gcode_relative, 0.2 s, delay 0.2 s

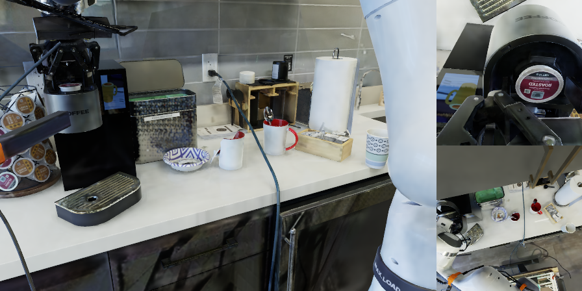R 590 465 308, 31 4 -95, -14 99 -1, 63. Camera -249 437 451, 86 -36 -36, -38 -92 0

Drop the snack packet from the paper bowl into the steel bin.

G91 G1 X-18.9 Y-27.3 Z23.5 A0.1 B0.8 C-3.2 S62.6
